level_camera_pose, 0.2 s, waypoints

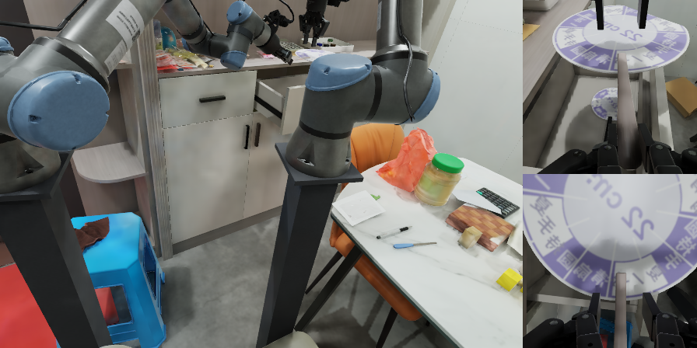R 222 267 1319, 0 100 -1, 65 -1 -76, 39. L 137 324 1242, 63 55 55, 65 0 -76, 20. Camera 394, 6 57 82, 99 -11 0
R556567580500600499565499424039 L534581561563555555565500424020

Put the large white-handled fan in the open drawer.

R556567580500600499565499424038 L542582568563555555566500424000
